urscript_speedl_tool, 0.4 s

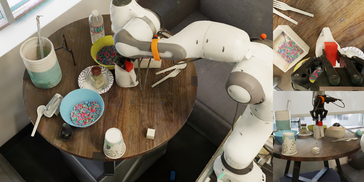R -35 1159 879, 2 100 -1, -64 0 -77, 30. Camera 1284, 1 84 54, 100 -1 0

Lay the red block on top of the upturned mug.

speedl(in_tool([0.000, 0.000, -0.002, 0.00, -0.01, 0.00]), a=5)
rq_move(106)
